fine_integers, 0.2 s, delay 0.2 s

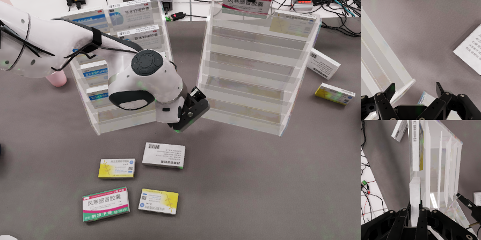R 638 -182 364, 10 2 -99, -95 30 -9, 18. L 445 -5 55, 19 -27 -94, -54 77 -34, 89. Camera -23 2 799, 52 3 -86, 0 -100 -4
63841,-18222,36409,-18064,24544,-658,1815,44528,-520,5459,-8995,28589,-4934,8860

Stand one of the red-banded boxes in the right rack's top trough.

63449,-17732,35100,-18076,24620,81,1860,44611,-987,4515,-8974,28616,-5028,8840
